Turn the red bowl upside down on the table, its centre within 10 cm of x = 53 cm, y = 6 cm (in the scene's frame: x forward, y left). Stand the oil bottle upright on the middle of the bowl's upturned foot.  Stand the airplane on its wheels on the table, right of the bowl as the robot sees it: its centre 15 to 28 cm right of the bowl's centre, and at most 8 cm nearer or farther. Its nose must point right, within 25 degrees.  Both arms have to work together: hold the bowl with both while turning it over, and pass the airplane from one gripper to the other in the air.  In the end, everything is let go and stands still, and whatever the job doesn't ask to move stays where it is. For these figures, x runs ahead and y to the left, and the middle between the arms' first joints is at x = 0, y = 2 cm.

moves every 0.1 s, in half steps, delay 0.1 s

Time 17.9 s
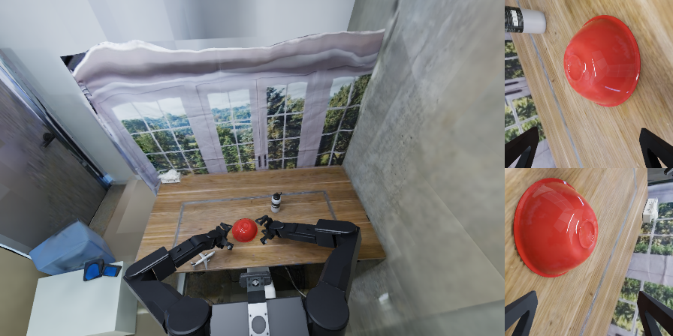C547 R502780389427554542458416535085e597709347 L460780380549567556463574444086e379719312

L496500500
hold
hold
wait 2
R514500505491508509515 L487504489492490495460
R525500512482516521515 L475508480485482491460
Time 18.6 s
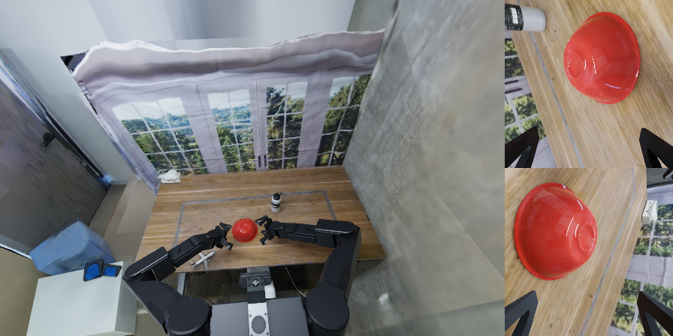C547 R502779389426553542462416539092e598709346 L459780380548567556466573441071e377718310

R548506525482520523508 L456512469483482491474
R564518531482520521500 L445522456481482491495
R558520534489518511500 L456522463486486493500
R561516538489520509500 L456518465488486493500
R558510536485520519500 L457516459485484489500
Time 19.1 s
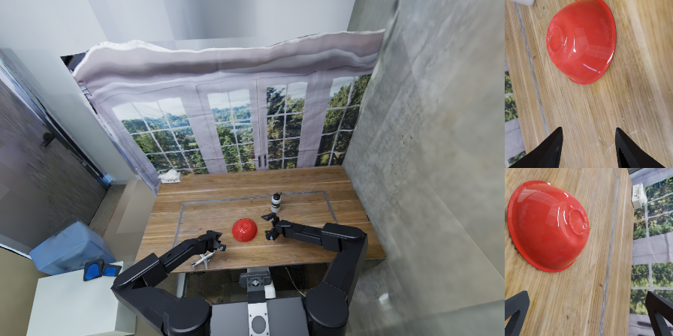C547 R511778392422544544484418555099e604712341 L448782373545571554481567428044e372716301

R554514532491516511500 L458518465486488495500
R562522536487520511500 L454520467486488495500
R559514540482522521500 L458516463483484489500
R550516534491516509500 L462518467486488495500
R554520534489518507500 L458518469488486495500
